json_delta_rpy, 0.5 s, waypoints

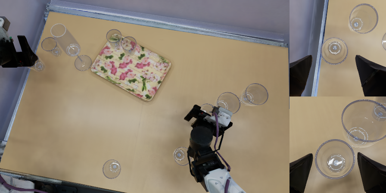R 385 -226 64, 90 -30 -33, -31 -95 0, 83. L 470 489 119, 67 12 -73, 17 -99 0, 82. Camera 234 -11 757, 24 4 -97, 16 -99 0

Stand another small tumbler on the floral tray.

{"right": {"position": {"x": 0.0, "y": 0.3, "z": -0.1}, "rotation": {"roll": -0.5, "pitch": 0.1, "yaw": 0.2}, "grip": 0.54}, "left": {"grip": 1.00}}
